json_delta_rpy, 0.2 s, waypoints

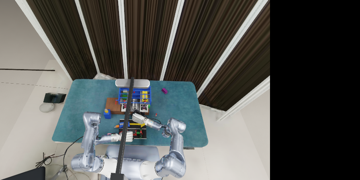R 453 -32 125, 69 3 -72, -2 100 2, 49, tips -24 91 115, -39 131 134, -34 77 77, -48 82 64, -65 80 58. L 251 42 57, 26 1 -97, 1 -100 0, 51, tips -4 92 124, 11 132 148, 13 82 72, 32 78 72, 49 80 66. Camera -93 -35 1273, 56 3 -82, 5 -100 0

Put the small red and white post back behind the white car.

{"right": {"position": {"x": -8.9, "y": -63.0, "z": -0.5}, "rotation": {"roll": 1.0, "pitch": -0.4, "yaw": -3.0}, "grip": 0.26, "thumb": {"thumb_x": 2.7, "thumb_y": 5.3, "thumb_z": -7.0}, "index": {"index_x": 0.3, "index_y": -9.3, "index_z": -1.9}}, "left": {"position": {"x": -0.3, "y": -0.1, "z": -0.2}, "rotation": {"roll": 0.0, "pitch": 0.2, "yaw": -0.1}, "grip": 0.55, "thumb": {"thumb_x": -0.1, "thumb_y": 0.8, "thumb_z": -0.8}, "index": {"index_x": 0.1, "index_y": -1.2, "index_z": -0.1}}}
